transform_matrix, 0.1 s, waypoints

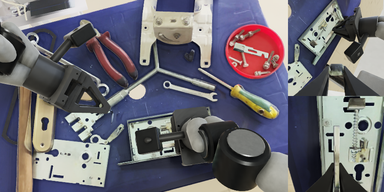R 371 -6 27, -6 21 -98, 98 21 -2, 7. L 412 144 159, -25 -72 -65, -28 -59 76, 20. Camera 292 30 674, 26 7 -96, 5 -100 -6
right matrix: -0.199 0.978 -0.059 0.371 0.956 0.207 0.207 -0.006 0.215 -0.015 -0.976 0.027; gripper: 0.007
left matrix: 0.925 -0.284 -0.253 0.412 -0.376 -0.587 -0.717 0.144 0.055 0.759 -0.649 0.159; gripper: 0.020

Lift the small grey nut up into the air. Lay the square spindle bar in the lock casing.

right matrix: -0.200 0.979 -0.047 0.374 0.958 0.205 0.202 -0.007 0.207 -0.005 -0.978 0.020; gripper: 0.000
left matrix: 0.929 -0.271 -0.251 0.415 -0.365 -0.569 -0.737 0.146 0.057 0.777 -0.627 0.159; gripper: 0.000
